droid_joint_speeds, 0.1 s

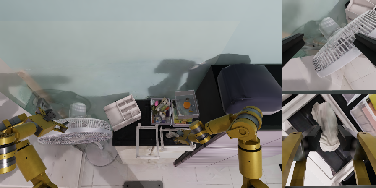R joints -136 -93 125 -118 87 27 75, 410 -214 46, 31 19 -93, 76 -64 13, 32. L joints -34 46 -40 -115 -111 135 -52, 400 458 439, 53 -1 -84, -51 -80 -32, 91. Camera 57 56 1273, 50 -2 -87, -1 -100 1

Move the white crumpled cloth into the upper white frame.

[-0.03, -0.03, -0.05, 0.07, 0.06, -0.04, -0.08, 0.69, 0.00, 0.00, 0.00, 0.00, 0.00, 0.00, 0.00, 0.00]
